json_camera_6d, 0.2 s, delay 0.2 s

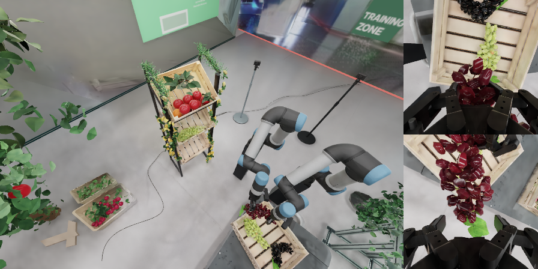R 350 506 1064, -9 84 53, -23 50 -83, 85. L 501 609 1083, 0 61 79, -76 52 -40, 46. Camera 1559, 0 -61 -79
{"right": {"position": [0.350, 0.506, 1.064], "rotation": [0.969, 0.197, -0.151, -0.232, 0.504, -0.832], "gripper": 0.085}, "left": {"position": [0.501, 0.609, 1.083], "rotation": [0.652, 0.604, -0.460, -0.759, 0.516, -0.397], "gripper": 0.046}}

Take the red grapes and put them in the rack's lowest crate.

{"right": {"position": [0.346, 0.554, 1.097], "rotation": [0.969, 0.196, -0.150, -0.232, 0.508, -0.829], "gripper": 0.085}, "left": {"position": [0.502, 0.609, 1.083], "rotation": [0.652, 0.603, -0.460, -0.758, 0.517, -0.397], "gripper": 0.006}}
